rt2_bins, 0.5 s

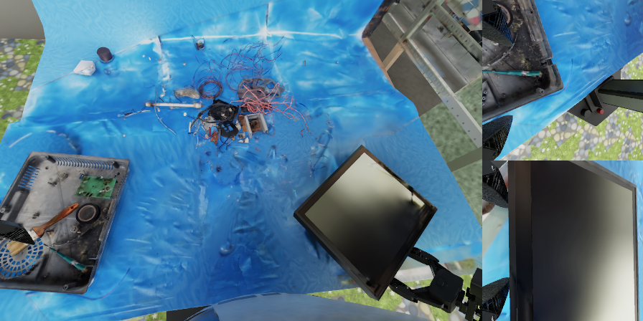R 83 -473 17, 56 40 -72, 58 -81 0, 92. L 158 480 137, -26 -45 -85, -87 49 0, 92. Camera 148 42 679, 40 -12 -91, -9 -99 9

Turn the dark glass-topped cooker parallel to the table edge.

0 133 146 128 128 128 119 0 128 128 128 128 128 128 0
